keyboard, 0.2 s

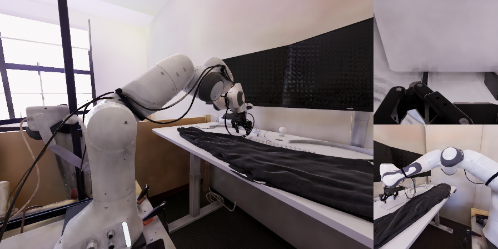R 382 235 1002, 26 95 16, -56 2 83, 75. Camera 242, 0 17 99, 100 0 0

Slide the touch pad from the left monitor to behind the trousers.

> a1 s1
